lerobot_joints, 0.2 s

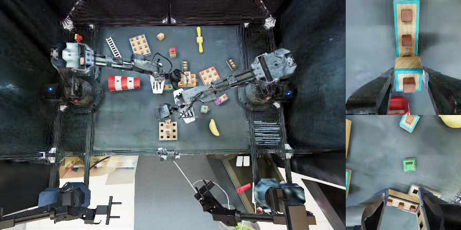R joints 15 14 1 0 74 -4, -116 -64 124, 0 1 -100, -94 -34 0, 47. L joints 5 18 11 0 61 3, 38 67 51, 1 0 -100, -100 -2 -1, 31. Camera -310 -5 1035, 19 -1 -98, -1 -100 1
{"right_j1.pos": 15.4, "right_j2.pos": 13.6, "right_j3.pos": 0.7, "right_j4.pos": -0.1, "right_j5.pos": 73.9, "right_j6.pos": -3.7, "right_grip.pos": 72, "left_j1.pos": 5.4, "left_j2.pos": 18.0, "left_j3.pos": 11.0, "left_j4.pos": 0.3, "left_j5.pos": 60.8, "left_j6.pos": 2.6, "left_grip.pos": 47}

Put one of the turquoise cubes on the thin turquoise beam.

{"right_j1.pos": 15.3, "right_j2.pos": 14.6, "right_j3.pos": 0.6, "right_j4.pos": -0.4, "right_j5.pos": 74.1, "right_j6.pos": -3.5, "right_grip.pos": 74, "left_j1.pos": 5.3, "left_j2.pos": 18.4, "left_j3.pos": 11.1, "left_j4.pos": 0.3, "left_j5.pos": 60.6, "left_j6.pos": 2.2, "left_grip.pos": 30}
